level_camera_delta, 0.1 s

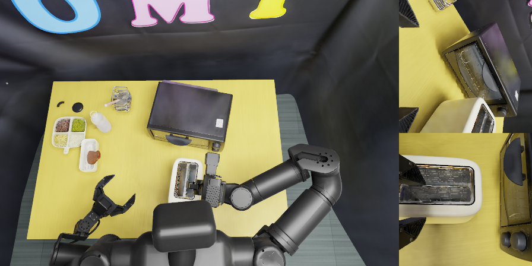R -2 1156 167, -23 95 22, 96 26 -8, 52. L -294 1174 181, 48 48 74, 73 25 -63, 108. Camera 1365, 0 95 32, 100 0 0

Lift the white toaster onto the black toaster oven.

R524504498502499515458 L523509502508515505500
